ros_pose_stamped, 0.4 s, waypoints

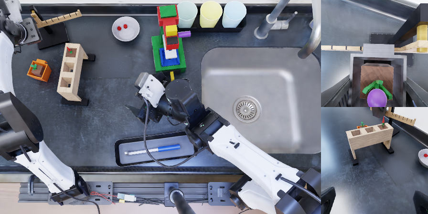R 279 66 171, 43 77 -47, 87 -49 0, 94. L 485 420 131, 47 15 -87, 31 -95 0, 54. Camera 60 0 885, 24 0 -97, 1 -100 0
right_pose: {position: {x: 0.2791, y: 0.0659, z: 0.1708}, orientation: {x: -0.741, y: -0.433, z: -0.442, w: 0.261}}
right_gripper: {position: 0.0936}
left_pose: {position: {x: 0.4853, y: 0.4204, z: 0.1306}, orientation: {x: -0.954, y: -0.152, z: -0.255, w: 0.039}}
left_gripper: {position: 0.0541}

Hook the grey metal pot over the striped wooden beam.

right_pose: {position: {x: 0.2792, y: 0.0660, z: 0.1710}, orientation: {x: -0.741, y: -0.433, z: -0.443, w: 0.261}}
right_gripper: {position: 0.0940}
left_pose: {position: {x: 0.4882, y: 0.4185, z: 0.1270}, orientation: {x: -0.954, y: -0.154, z: -0.253, w: 0.040}}
left_gripper: {position: 0.0131}
